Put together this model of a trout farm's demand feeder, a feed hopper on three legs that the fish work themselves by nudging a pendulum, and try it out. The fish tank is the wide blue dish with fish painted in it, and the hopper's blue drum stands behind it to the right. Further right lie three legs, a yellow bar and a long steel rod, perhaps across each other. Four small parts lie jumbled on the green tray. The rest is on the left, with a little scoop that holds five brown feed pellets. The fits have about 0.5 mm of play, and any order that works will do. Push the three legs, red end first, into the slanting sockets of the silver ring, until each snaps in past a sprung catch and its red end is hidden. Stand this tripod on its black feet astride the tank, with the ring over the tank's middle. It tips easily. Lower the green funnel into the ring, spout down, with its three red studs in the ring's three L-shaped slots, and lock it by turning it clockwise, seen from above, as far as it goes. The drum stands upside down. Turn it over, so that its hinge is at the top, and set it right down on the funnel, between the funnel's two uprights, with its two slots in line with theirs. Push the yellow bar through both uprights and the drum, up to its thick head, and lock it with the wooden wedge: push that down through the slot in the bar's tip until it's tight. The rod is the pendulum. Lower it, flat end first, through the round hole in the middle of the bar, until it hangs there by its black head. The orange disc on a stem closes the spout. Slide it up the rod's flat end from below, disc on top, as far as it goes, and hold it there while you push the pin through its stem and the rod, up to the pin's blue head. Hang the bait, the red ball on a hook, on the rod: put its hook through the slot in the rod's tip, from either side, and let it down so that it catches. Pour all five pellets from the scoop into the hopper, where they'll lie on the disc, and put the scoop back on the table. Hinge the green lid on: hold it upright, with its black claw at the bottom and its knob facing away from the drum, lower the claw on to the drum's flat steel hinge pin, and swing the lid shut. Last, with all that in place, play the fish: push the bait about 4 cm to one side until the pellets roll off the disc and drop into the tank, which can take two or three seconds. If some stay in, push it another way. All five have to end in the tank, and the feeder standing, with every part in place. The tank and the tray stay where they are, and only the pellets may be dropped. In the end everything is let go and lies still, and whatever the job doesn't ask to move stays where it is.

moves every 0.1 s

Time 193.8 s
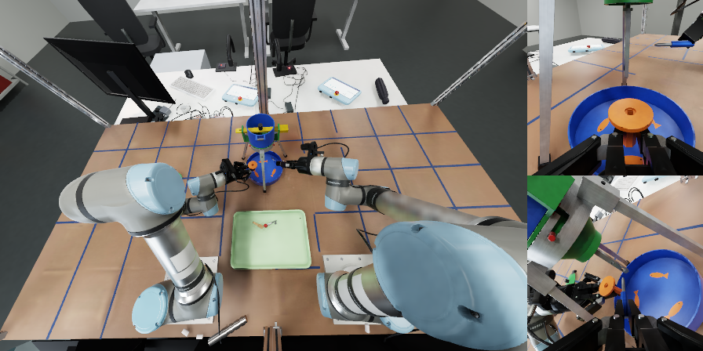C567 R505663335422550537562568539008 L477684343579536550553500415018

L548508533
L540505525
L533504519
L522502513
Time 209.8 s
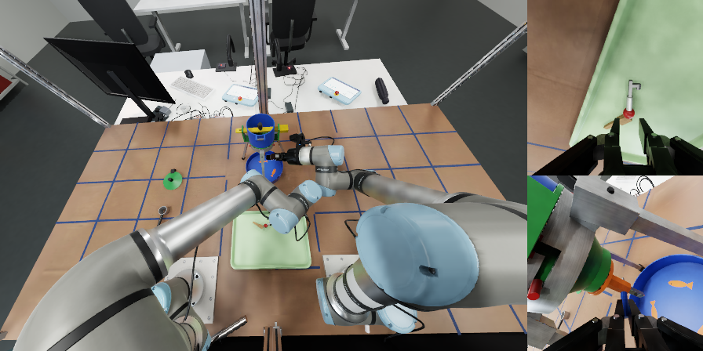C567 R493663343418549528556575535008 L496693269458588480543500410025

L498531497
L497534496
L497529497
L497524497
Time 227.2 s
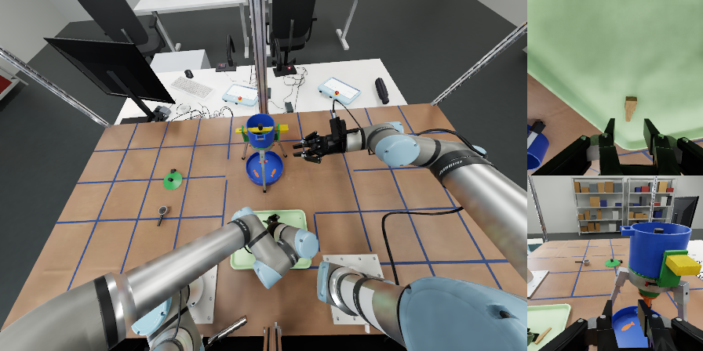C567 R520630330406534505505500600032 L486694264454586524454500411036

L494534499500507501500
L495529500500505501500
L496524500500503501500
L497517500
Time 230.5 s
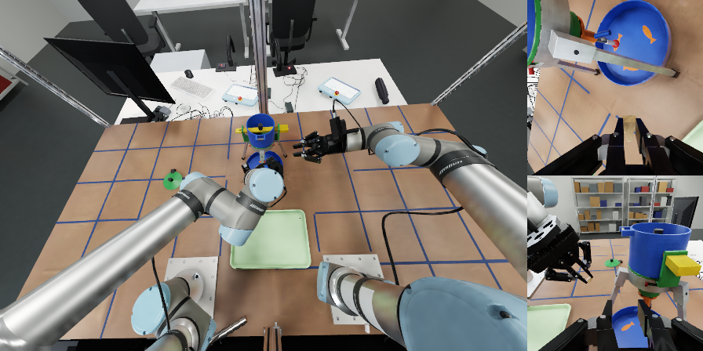C567 R520630330406534505505500600032 L474651311474587543545550426016

L476390564528463463490
L477389564530463460490
L480392565532464456490
L484395566534464452490
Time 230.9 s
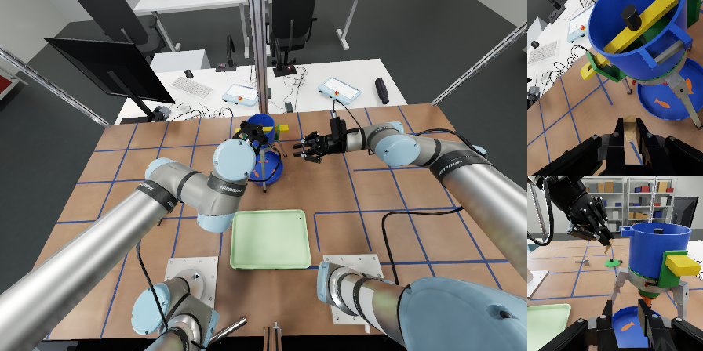C567 R520630330406534505505500600032 L468623329486579559582543462016

L490409565534467449490
L496422563534469448490
L500446552529476455490
L503468542525481462490
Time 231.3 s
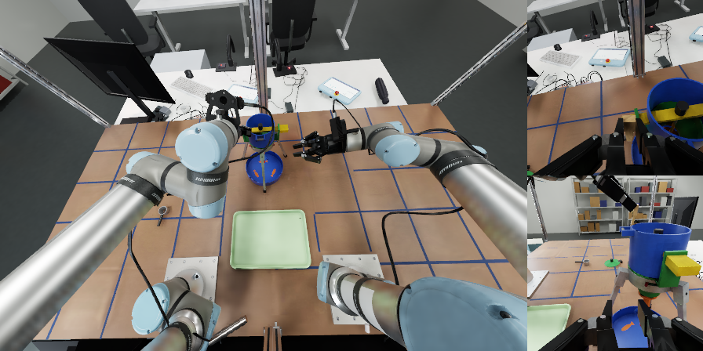C567 R520630330406534505505500600032 L467604344498563578599511494016

L503489528517488474490
L503502517511493483490
L502506508506496491490
L501506504503498495490
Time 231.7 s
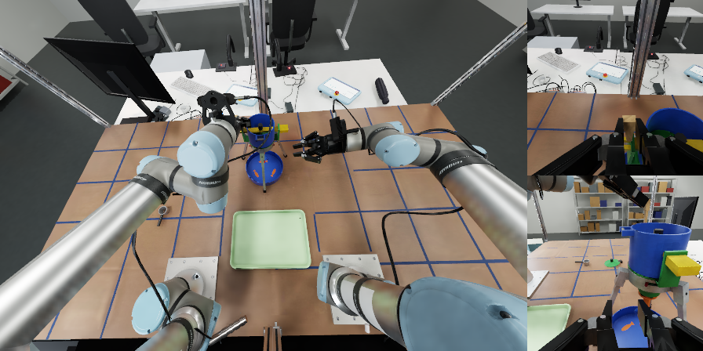C567 R520630330406534505505500600032 L467603349501554584600494502016

L501504501
hold
hold
hold
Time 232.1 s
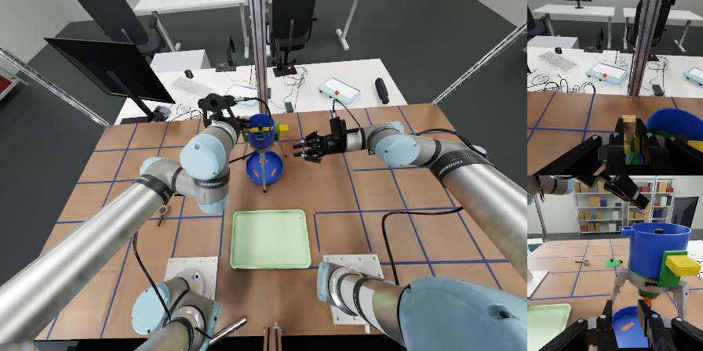C567 R520630330406534505505500600032 L467604349501553585600493503016

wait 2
L500499500500500501490
L500500500500500503490
L499502500500500504490
L499504501500500506490
L500507501500500505490
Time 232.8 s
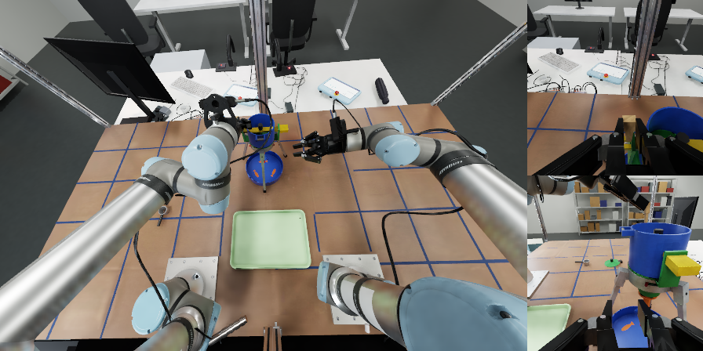C567 R520630330406534505505500600032 L467605349500553585600495503016

L500510501500500504490
L501510501
L501512500
L501511500
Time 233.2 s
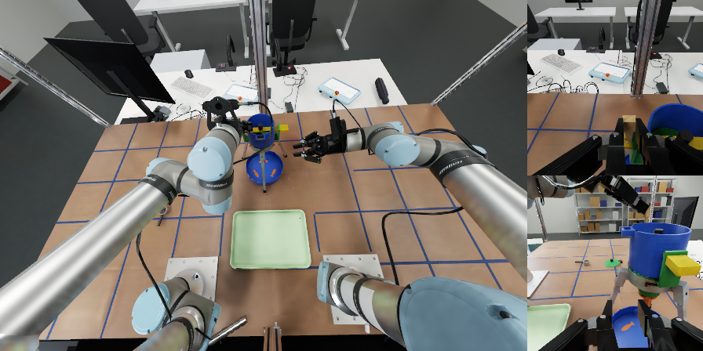C567 R520630330406534505505500600032 L467607350499553585600498503016

L501509500
L500507500
L500505500
L500503500
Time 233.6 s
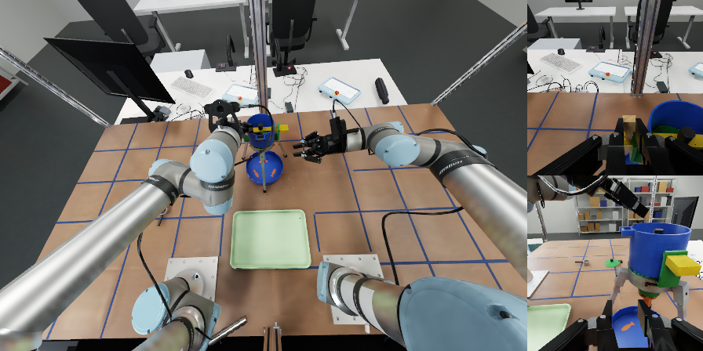C567 R520630330406534505505500600032 L467608350499553585600498503016

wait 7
L500501500
L500503500
L500505500
L500507500
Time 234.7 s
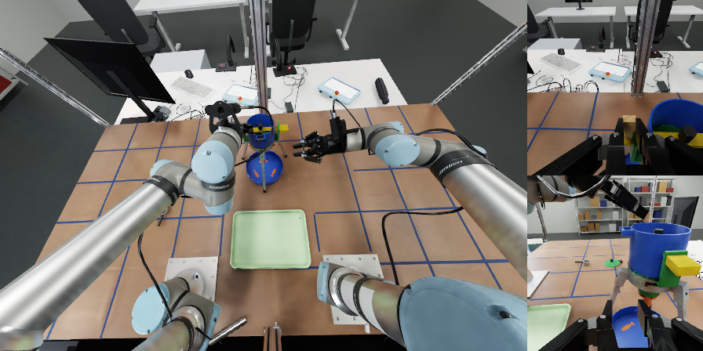C567 R520630330406534505505500600032 L467609350498553585600498503016

L500508500
L500509500
L500509500
L500508500
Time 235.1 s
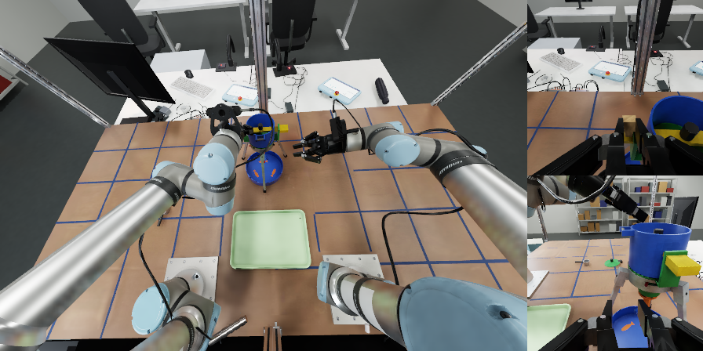C567 R520630330406534505505500600032 L467611350498553585600498503016

L500508500
L500506500
L500504500
L500503500
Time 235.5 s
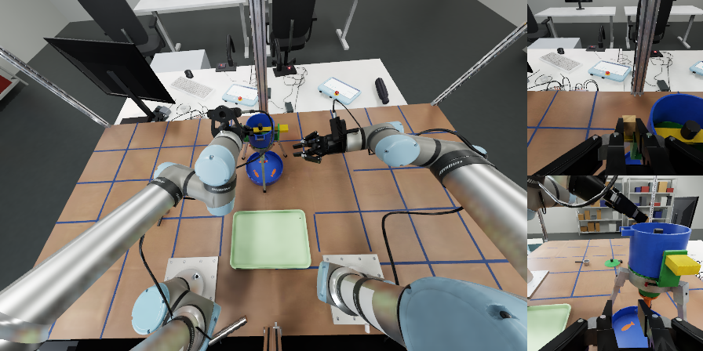C567 R520630330406534505505500600032 L467612350498553585600498503016

L500503500
L500503500
L500503500
L500502500
L499502500
L499502500
L499502500
L499502500
L499502500
L499502500
L499502500
L499502500
L500502500
L500501500
L500500500
hold
L500499500499500500514
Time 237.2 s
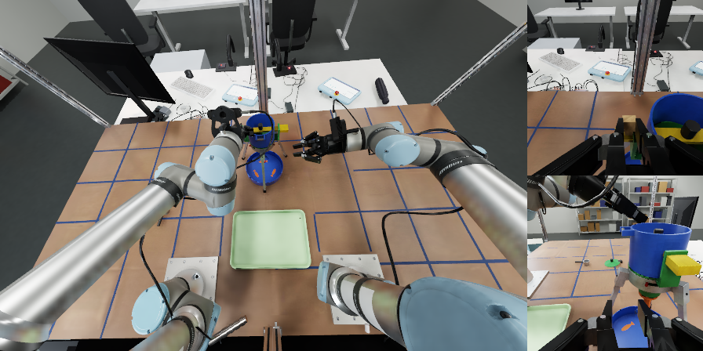C567 R520630330406534505505500600032 L468613350499553585600498503016

L500499500500500500508
L500499499500500500508
L500499499500500500508
hold
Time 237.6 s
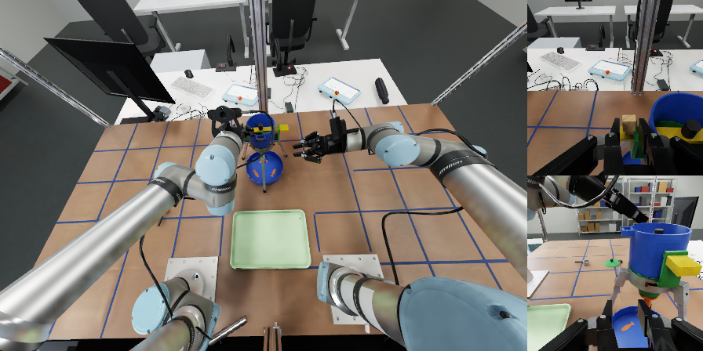C567 R520630330406534505505500600032 L468613350498553585600498503024

hold
hold
hold
hold
hold
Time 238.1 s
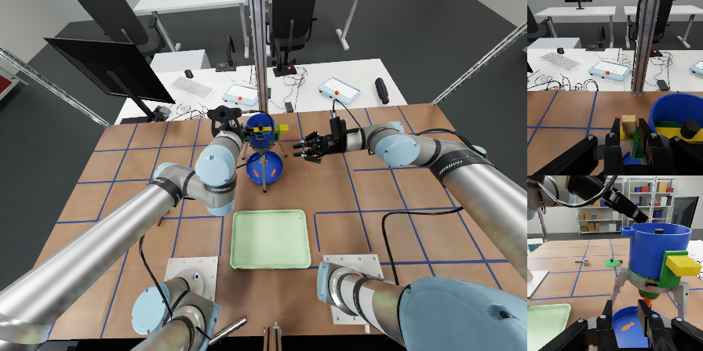C567 R520630330406534505505500600032 L468612349499553585600498503024

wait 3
L500499497
L500497494
L499492485
L498489476
L486494470494499502500
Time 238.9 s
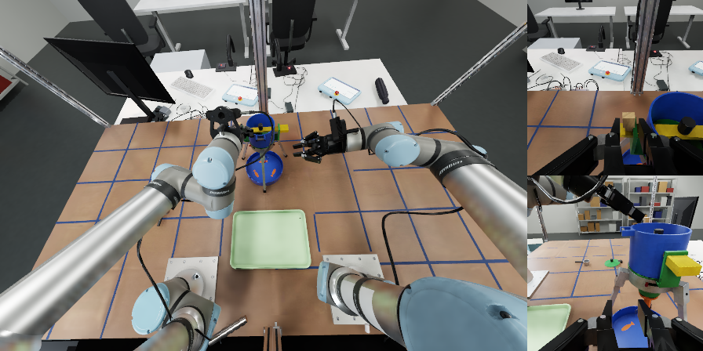C567 R520630330406534505505500600032 L467611346498553585600498503024

L476501466490498504500
L455520468482496508507
L437537471475495511507
L422553473469494514507
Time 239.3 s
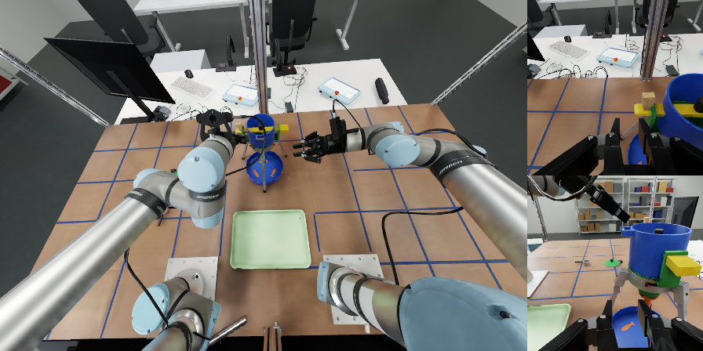C567 R520630330406534505505500600032 L458614339493563577600504506027

L413564473466494515507
L408570470465495514500
L406573466464495512500
L406573461466496510500
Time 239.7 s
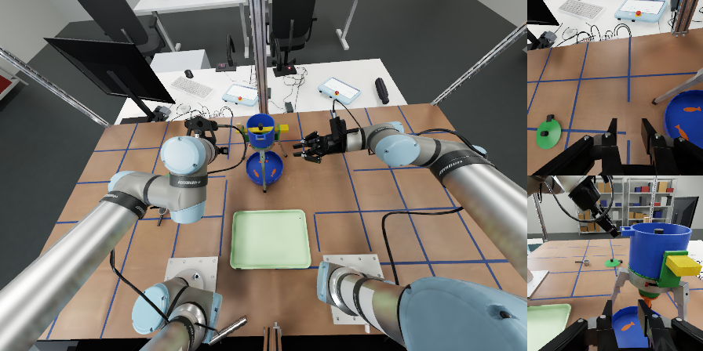C567 R520630330406534505505500600032 L437630332481581555598518507031

L406572457467497508500
L407571452470498505500
L409569448472499503500
L410567444475500500500
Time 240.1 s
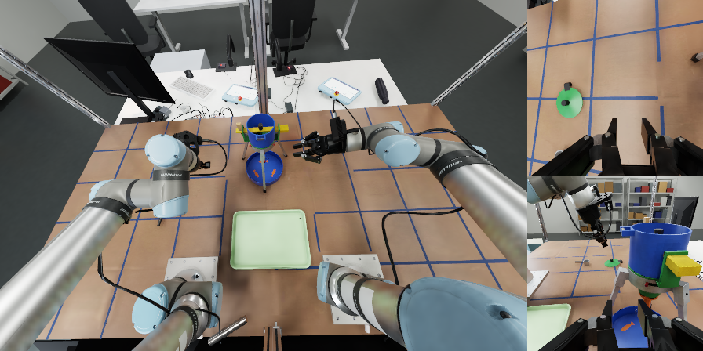C567 R520630330406534505505500600032 L414647321475591532597525504031

L411565440477500498500
L412563437479501495500
L413561435482501494500
L413559432484501492500
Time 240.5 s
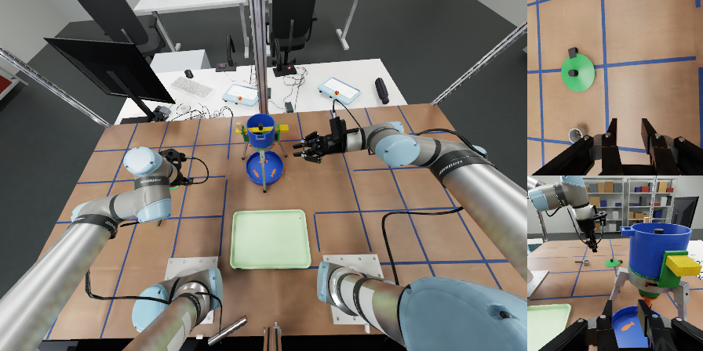C567 R520630330406534505505500600032 L393662306478596516597522499031

L414557431486502490500
L414554429488502489500
L414552428490502488500
L416549429492502487500
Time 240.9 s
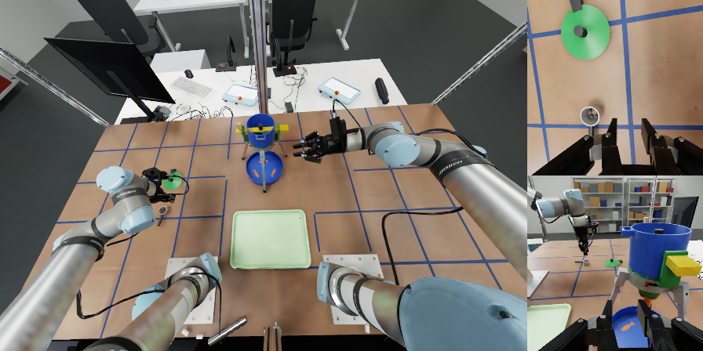C567 R520630330406534505505500600032 L374674291485599506599515496031

L418547430494502487500
L429540439496502488500
L440534447497502489500
L458524463498501492500
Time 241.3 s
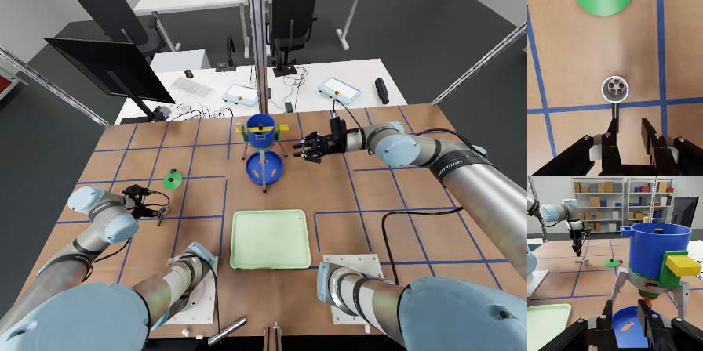C567 R520630330406534505505500600032 L355685275496600501600504494031

L473515475499501495500
L485509486499500497500
L492505493
L496503496
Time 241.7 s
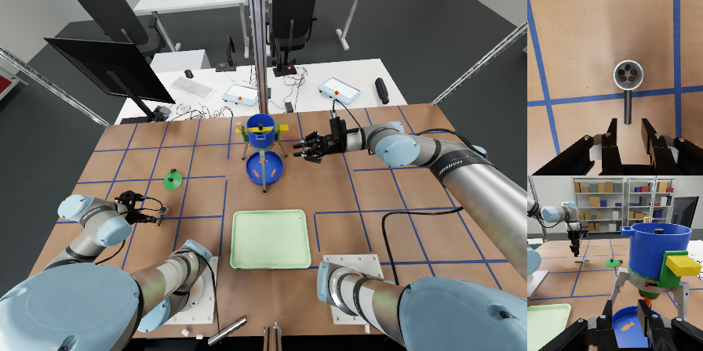C567 R520630330406534505505500600032 L349688270500600500600500493031

L498502498
hold
hold
hold
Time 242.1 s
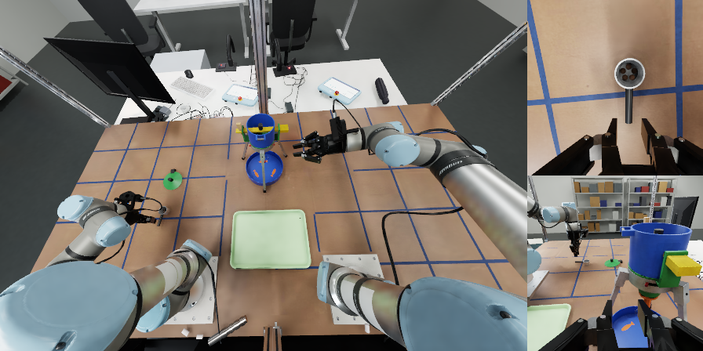C567 R520630330406534505505500600032 L348689269500600500600500493031

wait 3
L501503501
L501507500
L501516500
L502525499
L502531498
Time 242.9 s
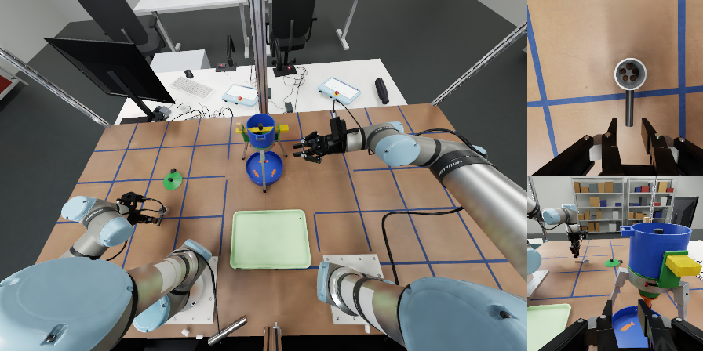C567 R520630330406534505505500600032 L348692269500600500600500493031

L503534498
L502530498
L502525499
L501517499
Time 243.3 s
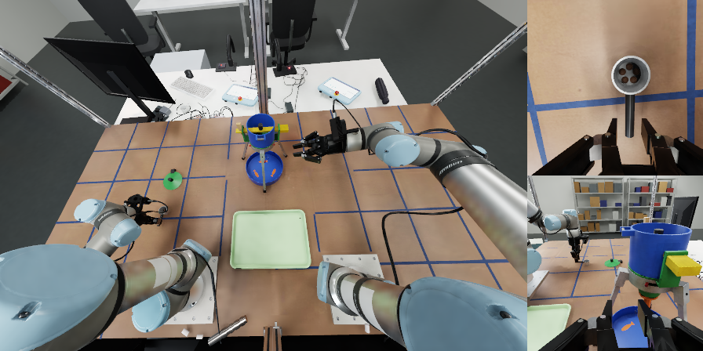C567 R520630330406534505505500600032 L349699269500600500600500493031

L501511499
L501506499500500500468
L501504500500500500468
L501502500500500500468
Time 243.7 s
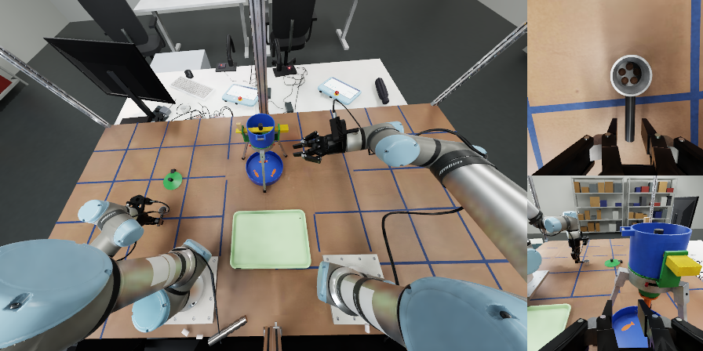C567 R520630330406534505505500600032 L349701269500600500600500493024

hold
L500501500500500500483
L500500500500500500488
L500500500500500500488
L500500500500500500488
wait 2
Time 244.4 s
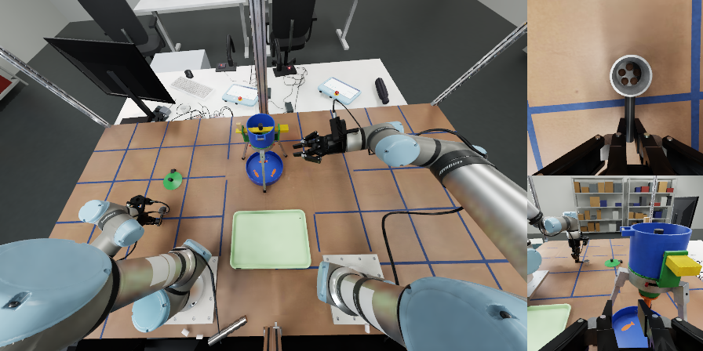C567 R520630330406534505505500600032 L349701269500600500600500493012

hold
hold
hold
hold
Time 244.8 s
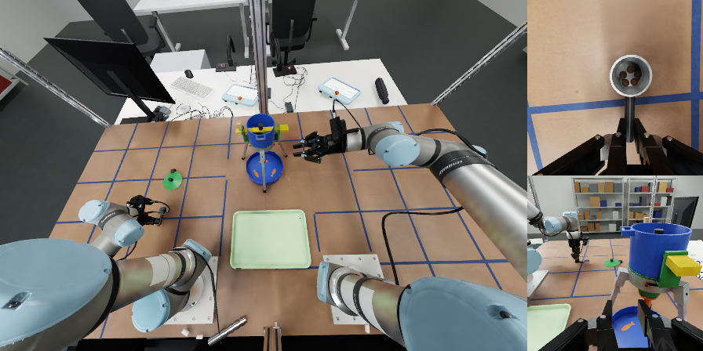C567 R520630330406534505505500600032 L349701269500600500600500493012

hold
hold
hold
hold
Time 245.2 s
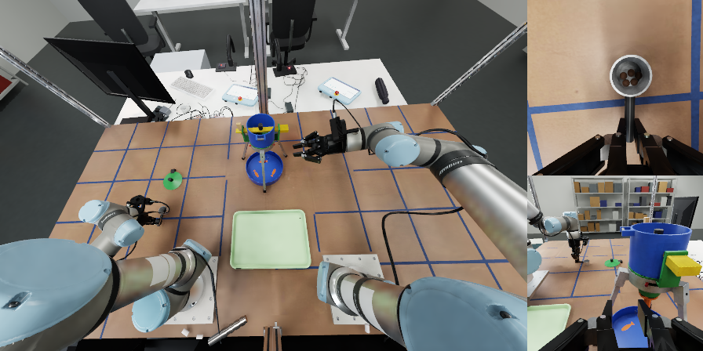C567 R520630330406534505505500600032 L349701269500600500600500493012

hold
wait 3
L500496500
L500492500
L506482505501498499490
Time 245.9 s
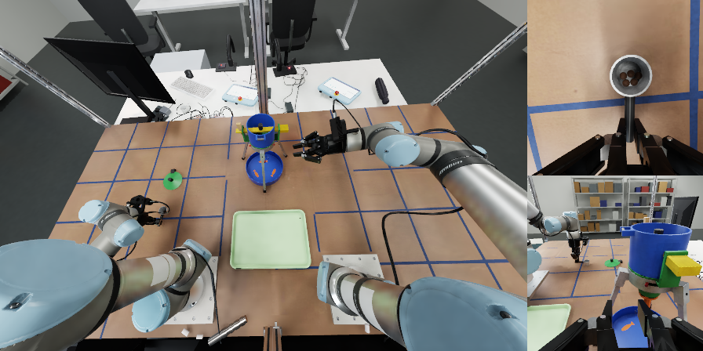C567 R520630330406534505505500600032 L349701269500600500600499493012

L510473510502496499490
L524465524503490498490
L537460535504486497490
L552458547505480496490
